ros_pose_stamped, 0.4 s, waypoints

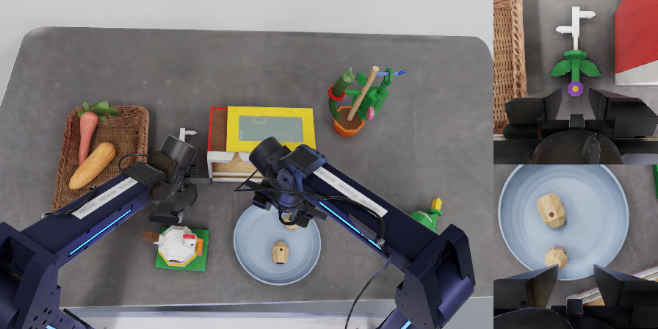R 266 -93 85, 3 0 -100, 41 91 1, 46. L 357 142 61, 46 0 -89, -1 -100 0, 34. Camera 11 10 865, 43 -3 -90, 0 -100 4
right_pose: {position: {x: 0.2659, y: -0.0929, z: 0.0847}, orientation: {x: 0.211, y: 0.977, z: 0.001, w: 0.013}}
right_gripper: {position: 0.0457}
left_pose: {position: {x: 0.3575, y: 0.1421, z: 0.0612}, orientation: {x: 0.972, y: -0.003, z: 0.235, w: 0.000}}
left_gripper: {position: 0.0342}

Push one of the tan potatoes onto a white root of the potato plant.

right_pose: {position: {x: 0.2597, y: -0.1245, z: 0.0741}, orientation: {x: 0.280, y: 0.960, z: -0.010, w: 0.010}}
right_gripper: {position: 0.0463}
left_pose: {position: {x: 0.3597, y: 0.1419, z: 0.0643}, orientation: {x: 0.970, y: -0.002, z: 0.243, w: 0.001}}
left_gripper: {position: 0.0347}
